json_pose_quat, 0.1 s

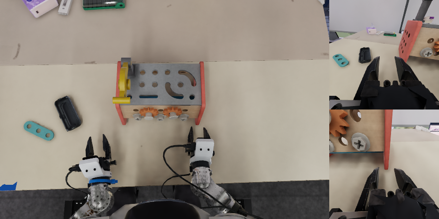R 253 -120 36, 95 -3 -32, -3 -100 -2, 35. L 222 174 92, 98 15 -14, 16 -99 7, 34. Camera 103 -6 847, 26 -1 -97, -2 -100 1
{"right": {"position": [0.253, -0.120, 0.036], "rotation": [0.003, 0.811, -0.018, 0.584], "gripper": 0.035}, "left": {"position": [0.222, 0.174, 0.092], "rotation": [0.025, -0.750, -0.083, -0.655], "gripper": 0.034}}

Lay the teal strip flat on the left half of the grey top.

{"right": {"position": [0.242, -0.120, 0.042], "rotation": [0.009, 0.811, -0.011, 0.584], "gripper": 0.036}, "left": {"position": [0.210, 0.200, 0.089], "rotation": [0.090, -0.750, -0.119, -0.644], "gripper": 0.036}}
